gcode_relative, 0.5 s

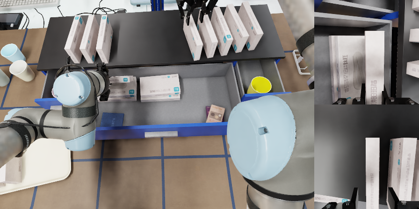R 742 -138 271, -1 0 -100, 18 -98 -1, 45. L 581 188 158, 57 0 -82, 82 -1 57, 21. Camera 177 -20 808, 41 4 -91, -2 -100 -5

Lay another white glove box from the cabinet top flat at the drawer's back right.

T1 G91 G1 X0.0 Y-0.1 Z-24.7 A0.0 B0.0 C0.0 S44.5
T2 G91 G1 X12.4 Y-1.2 Z-19.5 A0.0 B0.0 C0.0 S10.1
